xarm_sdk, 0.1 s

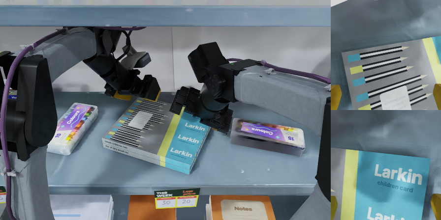R 338 -84 48, 56 16 -81, -19 -93 -32, 93. L 400 63 71, 27 -53 -81, -54 -78 33, 92. Camera -253 -3 510, 80 0 -60, 0 -100 0
right.set_servo_cartesian([338.1, -83.6, 47.6, -158.2, -29.4, -22.9])
right.set_gripper_position(850)
left.set_servo_cartesian([399.6, 63.4, 70.7, 158.1, -29.5, -23.6])
left.set_gripper_position(841)

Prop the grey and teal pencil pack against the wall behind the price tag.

right.set_servo_cartesian([341.8, -83.5, 48.5, -157.9, -29.6, -23.1])
left.set_servo_cartesian([402.0, 64.7, 67.4, 158.2, -29.6, -23.1])
left.set_gripper_position(847)
